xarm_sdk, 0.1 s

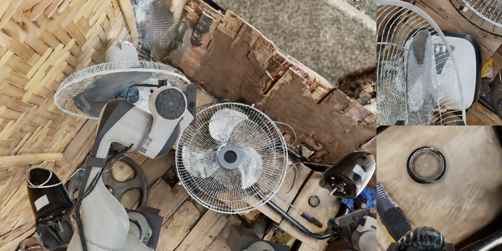R 230 -569 132, 11 7 -99, 53 -85 0, 41. L 519 251 496, 17 19 -97, -96 -21 -21, 45. Camera 330 120 1469, 14 3 -99, 22 -98 0
right.set_servo_cartesian([229.6, -568.5, 131.6, 179.9, -7.4, 31.7])
right.set_gripper_position(398)
left.set_servo_cartesian([519.3, 250.8, 496.1, -167.8, 8.2, -75.9])
left.set_gripper_position(432)

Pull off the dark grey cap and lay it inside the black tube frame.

right.set_servo_cartesian([249.8, -569.9, 93.8, 180.3, -7.1, 28.1])
right.set_gripper_position(14)
left.set_servo_cartesian([537.2, 264.3, 494.0, -168.9, 8.9, -76.5])
left.set_gripper_position(431)
